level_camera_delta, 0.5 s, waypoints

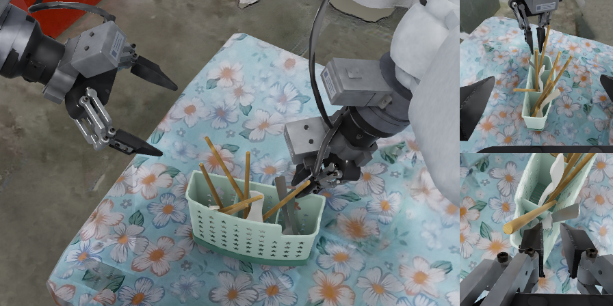R 95 688 406, -40 92 -2, -20 -7 98, 19. L -72 545 415, 82 56 -11, -12 0 -99, 98. Camera 868, 0 83 56, 100 0 0

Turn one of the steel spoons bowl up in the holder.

R496509499501500500481 L500500500500500500500
